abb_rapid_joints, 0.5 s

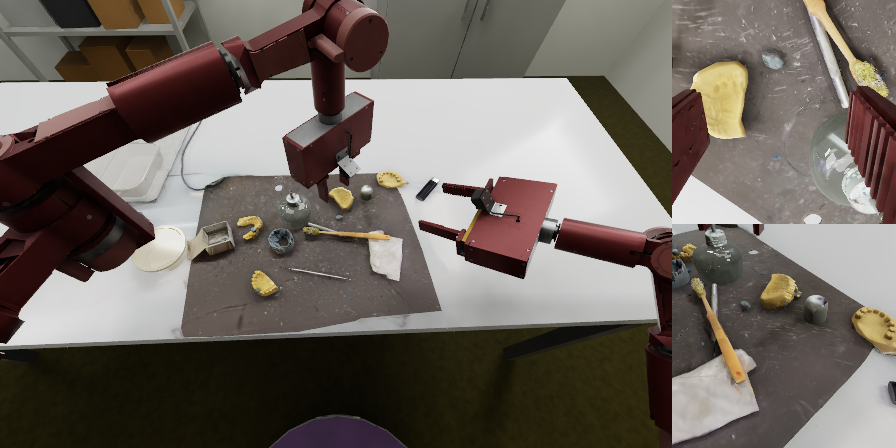R joints 145 -65 -90 -107 74 72 -38, 604 -185 130, 53 76 -38, 82 -57 1, 92. L joints -33 102 -10 -49 -85 97 72, 668 6 110, -5 -3 -100, -72 69 2, 51. Base. Head 0 58. Camera 296 0 560, 54 0 -84, 0 -100 -1
T_ROB_R: MoveAbsJ [145.0,-64.5,-90.3,-107.2,73.7,72.1,-38.2], vmax, fine, tool0;
T_ROB_R: g_MoveTo 92.0;
T_ROB_L: MoveAbsJ [-33.0,102.0,-10.2,-49.4,-85.3,97.0,72.4], vmax, fine, tool0;
T_ROB_L: g_MoveTo 50.6;
Set_base [0.0,0.0,0.0];
Set_head [0.0,58.0];

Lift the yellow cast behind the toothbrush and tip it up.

T_ROB_L: MoveAbsJ [-36.8,105.5,7.1,-38.8,-102.9,89.0,92.3], vmax, fine, tool0;
T_ROB_L: g_MoveTo 51.0;
Set_head [0.0,57.9];
